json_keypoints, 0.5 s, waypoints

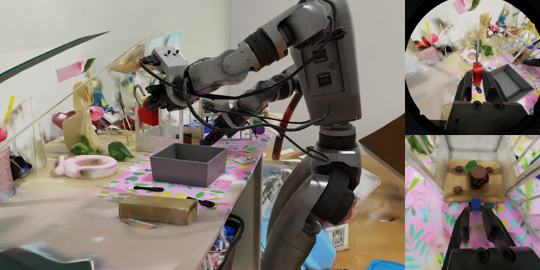R 264 -30 23, 71 -8 -70, -10 -99 1, 20. L 284 314 186, 77 -49 -42, -54 -84 0, 16. Camera -66 1226 368, 26 -94 -24, -96 -26 0
{"right": {"points": [178.9, -20.9, 106.3, 266.4, -10.8, 22.5, 262.3, -50.1, 22.7]}, "left": {"points": [192.1, 372.6, 236.5, 274.2, 299.3, 185.7, 293.5, 329.6, 185.8]}}

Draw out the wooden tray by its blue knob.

{"right": {"points": [182.9, -20.9, 107.1, 270.3, -10.7, 23.1, 266.3, -49.7, 23.4]}, "left": {"points": [192.0, 372.7, 236.4, 278.5, 306.0, 185.7, 289.2, 322.9, 185.7]}}
